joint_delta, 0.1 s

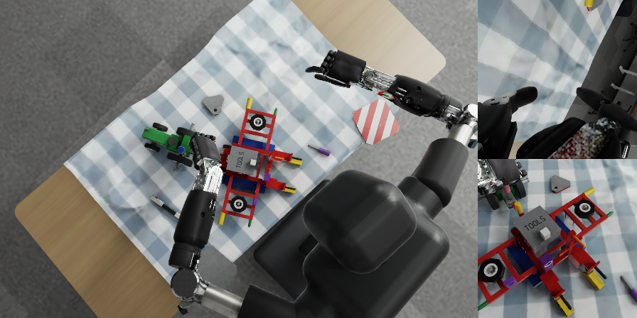R joints -14 -65 -2 -106 40 0 0, 393 -286 141, 65 33 -68, 53 44 72, 42, tips 16 18 146, -1 83 140, -2 40 81, -17 39 79, -33 39 78. L joints -96 45 -81 -79 -46 13 -30, 472 106 103, 38 17 -91, 42 -91 0, 14, tips 4 33 145, 19 73 135, 14 40 79, 28 40 75, 44 41 72. Camera 292 112 1104, 7 -7 -99, -70 -72 0

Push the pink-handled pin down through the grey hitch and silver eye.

R500500500500500500500506t500500500i500500500 L510492494511494505509486t500500500
